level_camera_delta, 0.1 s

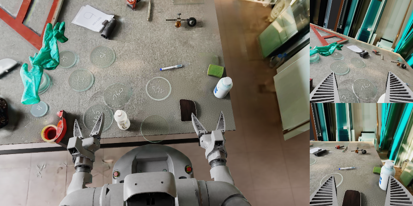R 233 1108 321, -5 37 93, 100 -1 5, 119. L -293 1095 302, -6 34 94, 94 -30 17, 119. Camera 1366, 0 95 32, 100 0 0

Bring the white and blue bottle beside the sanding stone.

R503505504501501500500 L505499505500504501500
